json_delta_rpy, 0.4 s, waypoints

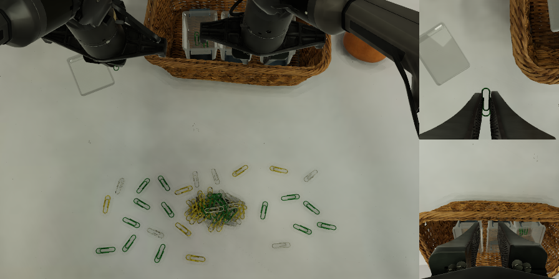R 410 -70 122, 21 2 -98, 6 100 4, 22. L 411 135 122, 26 -1 -97, -17 -99 -3, 6. Camera -8 -1 724, 43 0 -91, -2 -100 -1

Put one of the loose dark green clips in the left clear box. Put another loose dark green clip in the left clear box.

{"right": {"position": {"x": -130.2, "y": -12.2, "z": -26.5}, "rotation": {"roll": -0.2, "pitch": 8.9, "yaw": -7.3}, "grip": 0.23}, "left": {"position": {"x": 67.9, "y": -114.3, "z": -7.6}, "rotation": {"roll": -1.8, "pitch": -5.1, "yaw": 8.5}, "grip": 0.00}}
